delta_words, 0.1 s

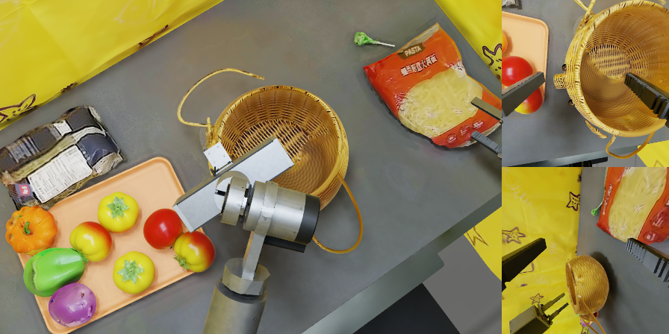R 367 955 321, -63 39 67, 29 92 -26, 92. L -27 947 235, -3 94 33, 83 -16 53, 92. Camera 1116, 0 97 25, 100 0 0

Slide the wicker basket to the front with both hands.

R left 68 down 7 near 15 tipaway 2 ccw 10 tipright 4
